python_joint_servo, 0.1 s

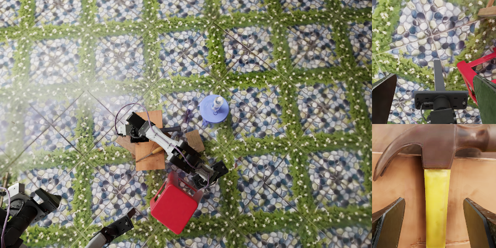R joints 25 121 87 -32 -22 -39, 404 -75 410, 19 49 -85, 93 -36 -1, 67. L joints 11 86 110 -88 6 9, 273 350 686, 46 -1 -89, 1 -100 2, 87. Camera 165 -240 1483, 15 -8 -99, -49 -87 0
right.servo_j([0.435, 2.110, 1.526, -0.566, -0.378, -0.680])
right.gripper.move(0.067)
left.servo_j([0.185, 1.493, 1.923, -1.534, 0.102, 0.156])
left.gripper.move(0.087)

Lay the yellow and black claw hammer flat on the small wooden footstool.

right.servo_j([0.435, 2.131, 1.514, -0.537, -0.378, -0.680])
right.gripper.move(0.066)
